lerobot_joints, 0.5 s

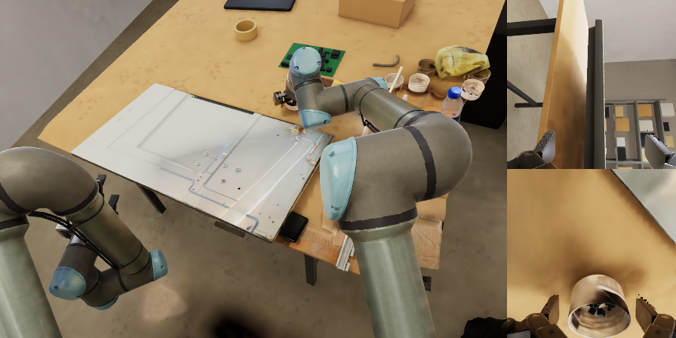R joints 105 -32 61 -149 -88 -3, 854 77 23, 47 17 -87, -34 94 0, 79. L joints 117 -34 132 -270 -112 97, 481 589 75, 99 10 -13, 14 -5 99, 88. Camera 1 -2 851, 56 18 -81, 10 -98 -15
{"right_j1.pos": 105.1, "right_j2.pos": -32.4, "right_j3.pos": 60.7, "right_j4.pos": -148.7, "right_j5.pos": -88.1, "right_j6.pos": -3.5, "right_grip.pos": 91, "left_j1.pos": 117.2, "left_j2.pos": -33.9, "left_j3.pos": 131.5, "left_j4.pos": -269.7, "left_j5.pos": -111.5, "left_j6.pos": 97.4, "left_grip.pos": 100}

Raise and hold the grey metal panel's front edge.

{"right_j1.pos": 105.0, "right_j2.pos": -35.4, "right_j3.pos": 62.6, "right_j4.pos": -148.1, "right_j5.pos": -87.6, "right_j6.pos": -4.1, "right_grip.pos": 91, "left_j1.pos": 117.2, "left_j2.pos": -33.9, "left_j3.pos": 131.5, "left_j4.pos": -269.7, "left_j5.pos": -111.5, "left_j6.pos": 97.4, "left_grip.pos": 100}
